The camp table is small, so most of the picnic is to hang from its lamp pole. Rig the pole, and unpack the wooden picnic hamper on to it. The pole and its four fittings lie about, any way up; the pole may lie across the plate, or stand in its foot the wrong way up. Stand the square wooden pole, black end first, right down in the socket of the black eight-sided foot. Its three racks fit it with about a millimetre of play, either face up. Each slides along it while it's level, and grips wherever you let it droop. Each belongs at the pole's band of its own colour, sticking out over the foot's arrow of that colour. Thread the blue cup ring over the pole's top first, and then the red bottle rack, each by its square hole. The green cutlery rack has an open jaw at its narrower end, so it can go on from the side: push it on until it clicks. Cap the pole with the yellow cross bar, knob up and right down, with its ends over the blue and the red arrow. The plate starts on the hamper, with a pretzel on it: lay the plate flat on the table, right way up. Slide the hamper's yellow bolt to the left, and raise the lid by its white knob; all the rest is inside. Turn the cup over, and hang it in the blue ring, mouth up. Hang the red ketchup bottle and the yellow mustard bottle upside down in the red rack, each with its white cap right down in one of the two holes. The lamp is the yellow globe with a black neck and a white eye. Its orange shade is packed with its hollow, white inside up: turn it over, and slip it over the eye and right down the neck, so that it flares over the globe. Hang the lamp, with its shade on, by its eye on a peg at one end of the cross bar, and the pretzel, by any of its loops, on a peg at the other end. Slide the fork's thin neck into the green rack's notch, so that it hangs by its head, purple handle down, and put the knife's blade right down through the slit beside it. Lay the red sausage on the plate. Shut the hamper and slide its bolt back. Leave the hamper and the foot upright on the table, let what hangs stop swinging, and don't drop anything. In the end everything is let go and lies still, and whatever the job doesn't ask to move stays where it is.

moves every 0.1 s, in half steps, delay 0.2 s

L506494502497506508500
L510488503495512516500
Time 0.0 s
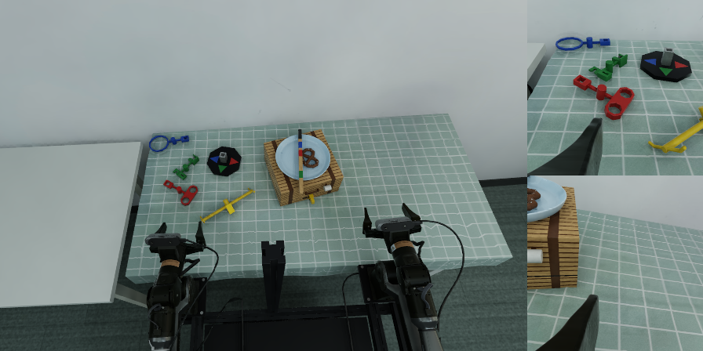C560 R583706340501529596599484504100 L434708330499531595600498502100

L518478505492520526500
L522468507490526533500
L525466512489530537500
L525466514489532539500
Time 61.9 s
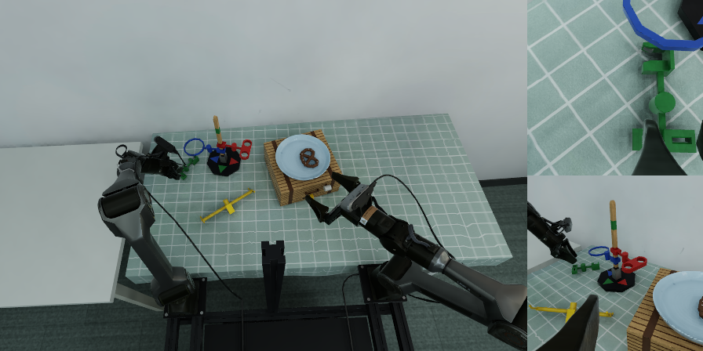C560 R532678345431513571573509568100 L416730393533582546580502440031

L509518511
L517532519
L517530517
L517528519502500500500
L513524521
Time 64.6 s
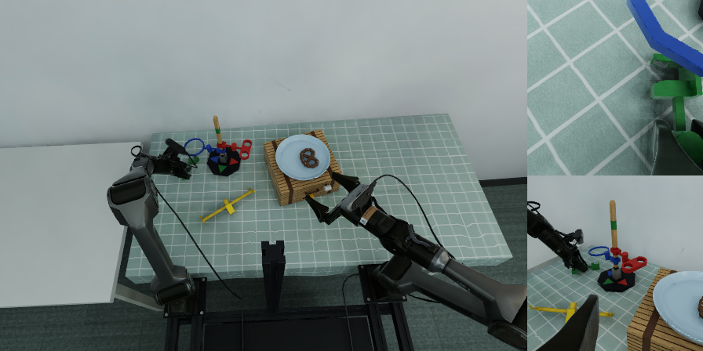C560 R532678345431513571573509568100 L421742400533582546580501440018

L500500500500500500483
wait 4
L500480498
L498460496
L509452489494500498490
L517452481490502495490
L537466462481502491490
L554478446473502488490
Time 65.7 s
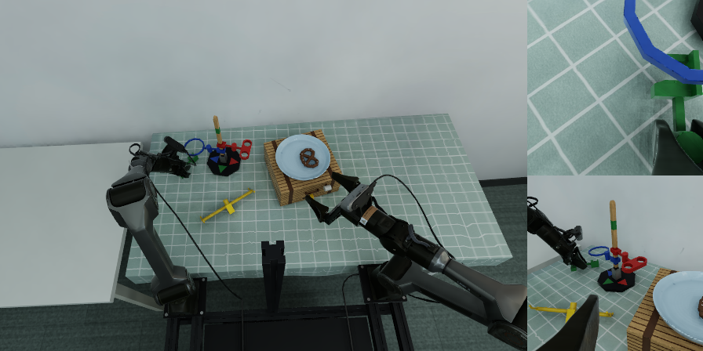C560 R532678345431513571573509568100 L422737399534583545581499441018

L564476440468500492490
L567470434468500494490
L550476447476500496490
L549454459484494503490
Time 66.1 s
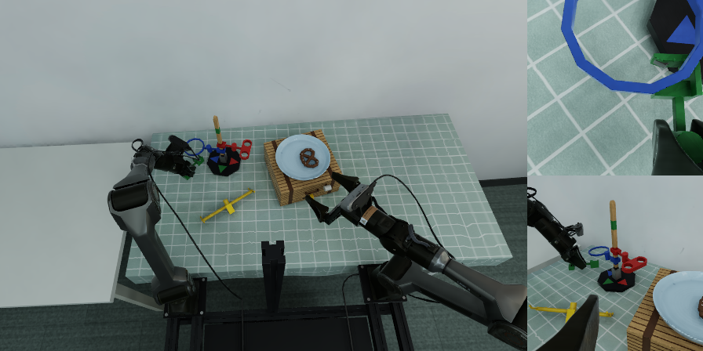C560 R532678345431513571573509568100 L431732392538586534580488441018

L554432468487490507490
L562406476495482512490
L567394485499478512490
L563412488501472512490
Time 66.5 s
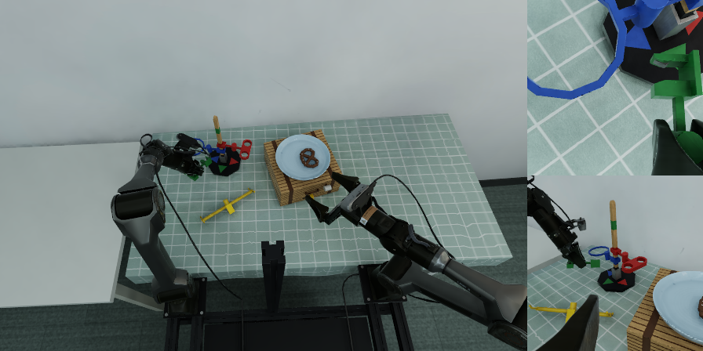C560 R532678345431513571573509568100 L440722387534589529583486446018

L557434484497468512490
L559452484501468510490
L561456486507470509490
L562442504520474505490
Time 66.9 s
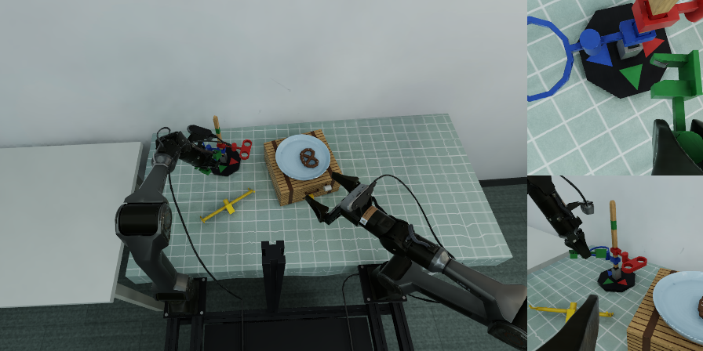C560 R532678345431513571573509568100 L452711384524592532590491458018

L561432522530476502490
L547434539532476502490
L537438553530476504490
L519450551524478506490
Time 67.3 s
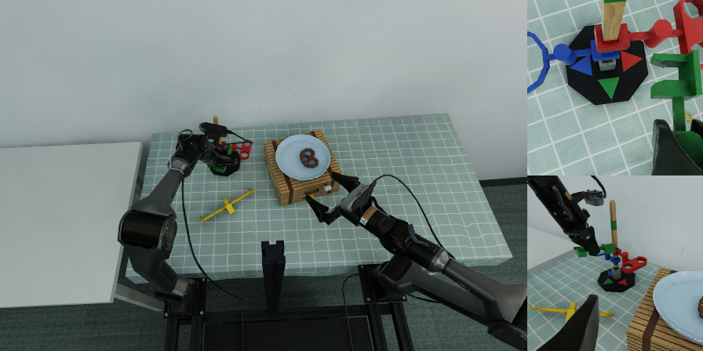C560 R532678345431513571573509568100 L463703385516589544595498469018

L509466545518482505490
L502482534512488505490
L492490526508492503490
L485492519508494503490
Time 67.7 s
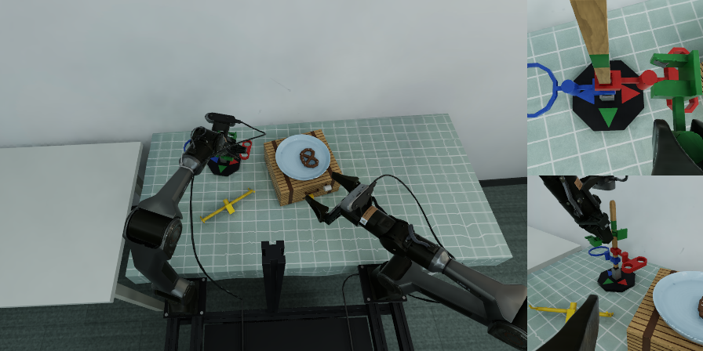C560 R532678345431513571573509568100 L466697392509584553598503479018

L481492517506496500490
L481492515506498500490
L477494514
L481494513
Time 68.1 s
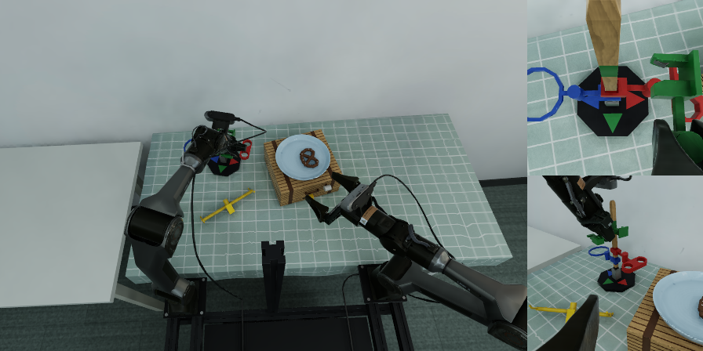C560 R532678345431513571573509568100 L465697393507584554598504481017

L487494511
L493496508
L495494508
L495494508
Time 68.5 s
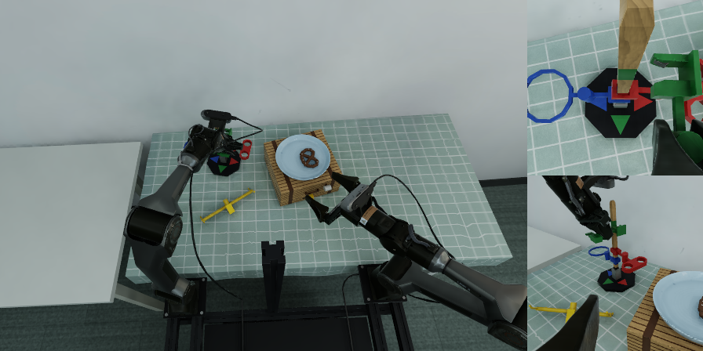C560 R532678345431513571573509568100 L463697394507583555598505481017

L495496508
L496496506
L498496504
hold
hold
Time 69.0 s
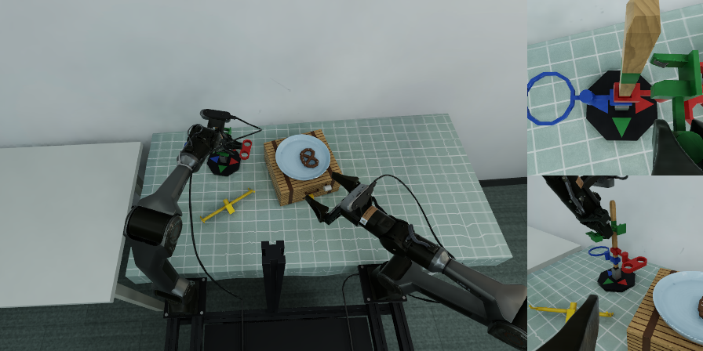C560 R532678345431513571573509568100 L462696395507583556598505481017

hold
L492498503500498498490
L486496505502496496490
L482496505
L482496505
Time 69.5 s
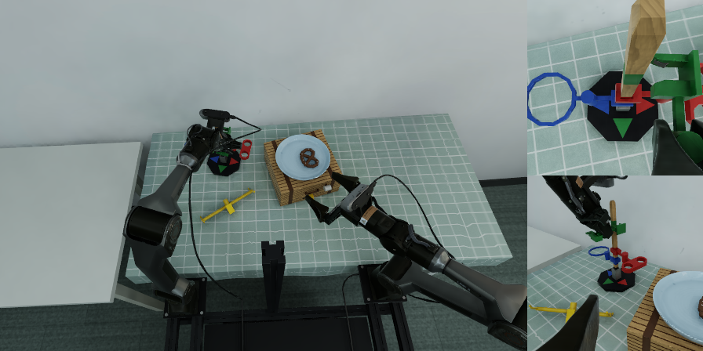C560 R532678345431513571573509568100 L461696395507582556598504482017

L480498501
L480500499
L480500499
L480500499
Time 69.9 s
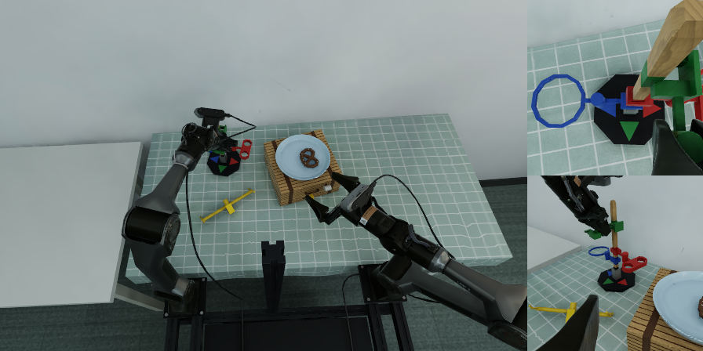C560 R532678345431513571573509568100 L458696396507582557598503483017

L486500497
L486500497
L482500497
L480500499
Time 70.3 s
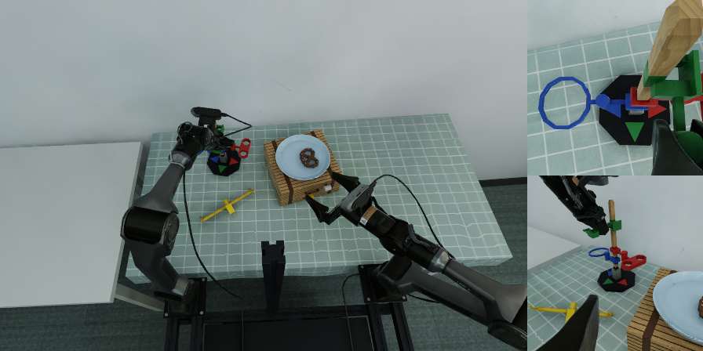C560 R532678345431513571573509568100 L456696397508582557598503481018

L478500499
L474498500
L480498499
L486498497
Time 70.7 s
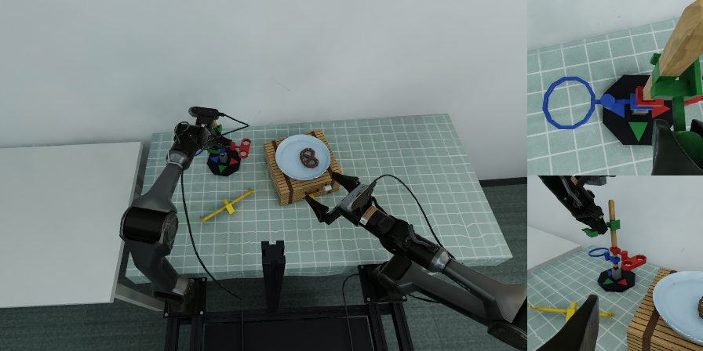C560 R532678345431513571573509568100 L454696397508582557598503482018

L492498495
L496500496
L496500496
L496500496
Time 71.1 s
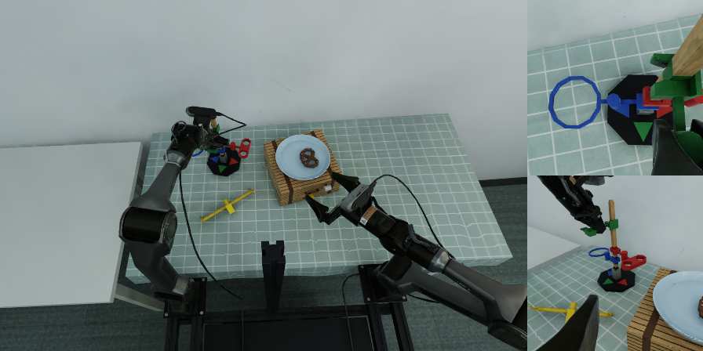C560 R532678345431513571573509568100 L453696397508582557598503482018

L496500498
L496500498
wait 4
L498500500500500502515
L498500500500500502515
L498500500500500500512
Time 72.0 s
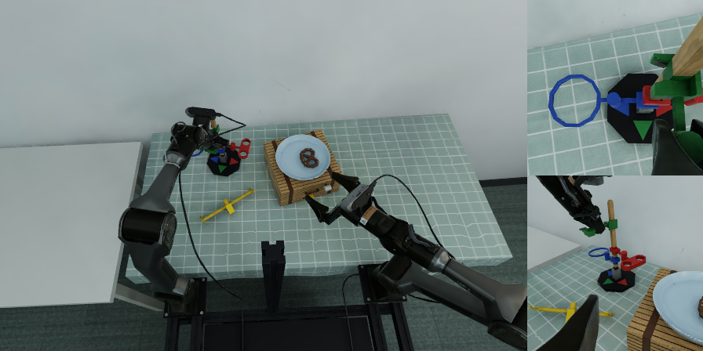C560 R532678345431513571573509568100 L452696397508582557598502482019

L504500500
L506502500
L506502500
L506502500
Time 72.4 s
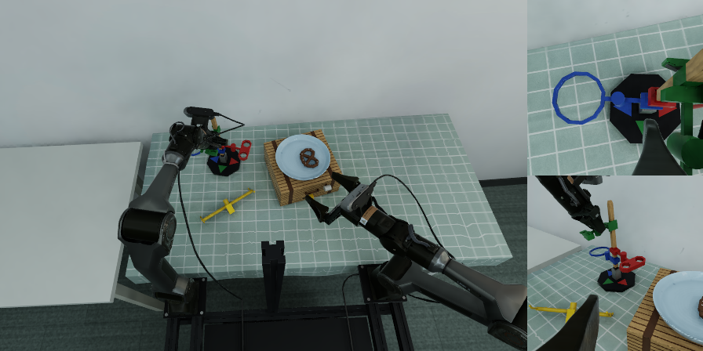C560 R532678345431513571573509568100 L451695397508582557599502483031

L506500500
L504500500
hold
L501482486
L500464472
L501456456498498502500
L504458446496494500500
L508480436492486499500
L511500429488478499500
L515528423484472497500
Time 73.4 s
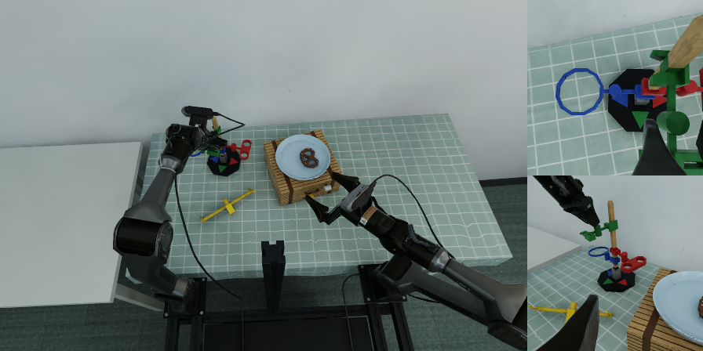C560 R532678345431513571573509568100 L452688390507582557599502485031

L517542421480466493500
L514540435482470493500
L516546439480470493500
L518554441480468493500
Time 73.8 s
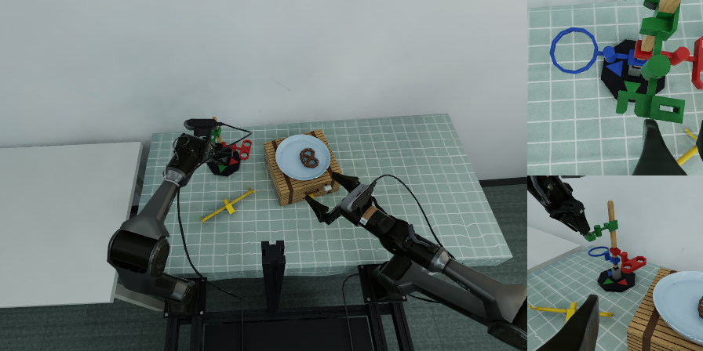C560 R532678345431513571573509568100 L456692378501586551600499499031

L513548451482472495500
L507556456480468495500
L505564458478464495500
L503576458474458494500
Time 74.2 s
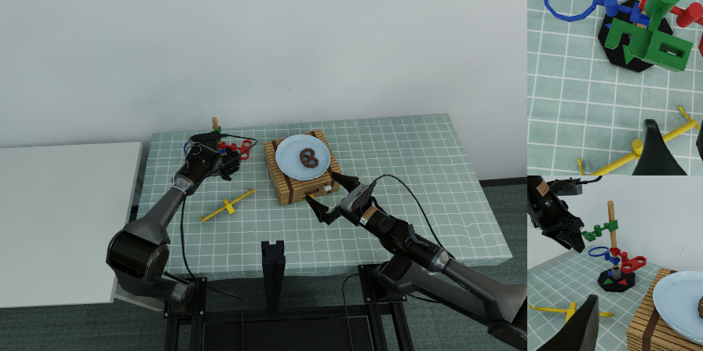C560 R532678345431513571573509568100 L459699370497590543599496514031

L503584458472456496500
L498560470480470499500
L498554474482474499500
L498550476482476499500
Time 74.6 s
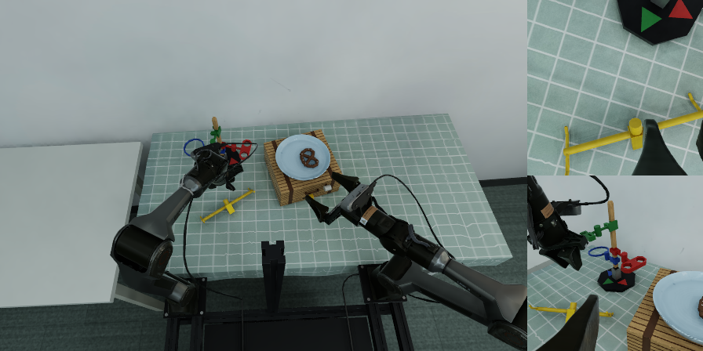C560 R532678345431513571573509568100 L460710365493595532593495535031

L500552474482474499500
L502546476484478499500
L502540476486482499500
L501534480488484499500
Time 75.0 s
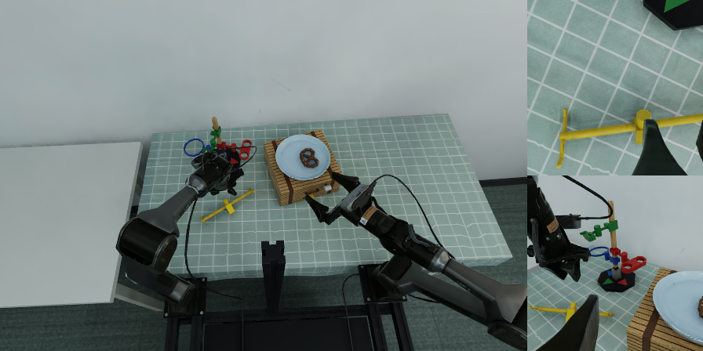C560 R532678345431513571573509568100 L460716363490596525589498545031

L501532480490486499500
L501530482490488499500
L503528484490488499500
L503528486490490499500
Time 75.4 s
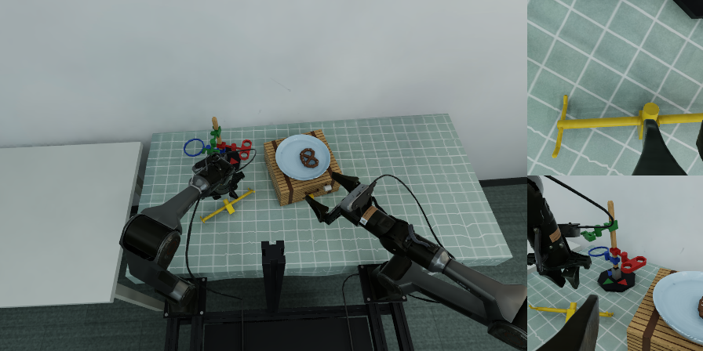C560 R532678345431513571573509568100 L460719360489597521586499551031

L503526486492490499500
L501520488494492500500
L501514490496494500500
L501512490
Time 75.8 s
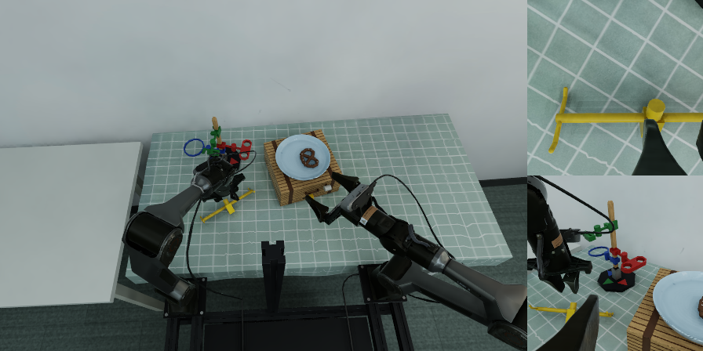C560 R532678345431513571573509568100 L461722359488598518584500554031

L501512492
L501510492
L500506496
hold
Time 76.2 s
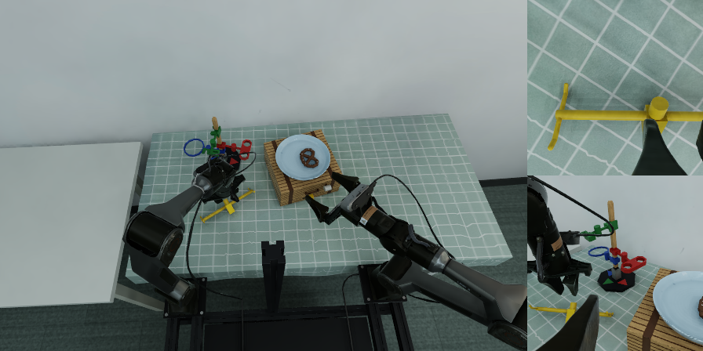C560 R532678345431513571573509568100 L461723359488598517583501555031

hold
hold
L498520504
L495538508
L495536508
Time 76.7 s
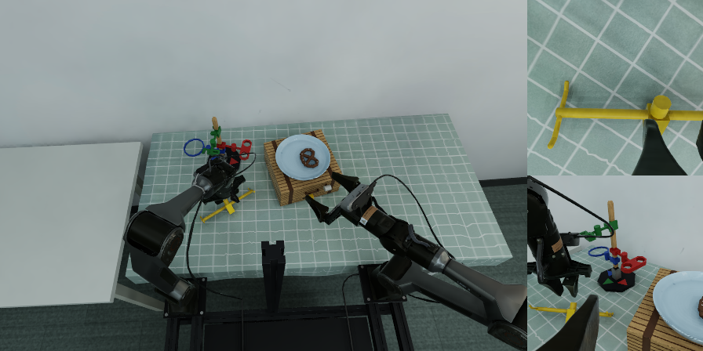C560 R532678345431513571573509568100 L461724358488598516583501556031

L495534510
L493530510
L491530509
L491522509
